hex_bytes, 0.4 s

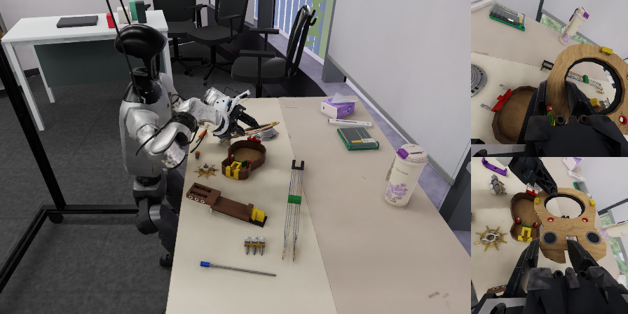R 4 569 895, 51 69 52, 86 -40 -31, 43. L 72 609 1024, 85 45 -27, -5 -44 -89, 27. Camera 768, 0 59 81, 100 0 0

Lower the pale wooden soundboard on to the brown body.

7FD7FD7FD8037F7801A9C8058018007F98077ED834
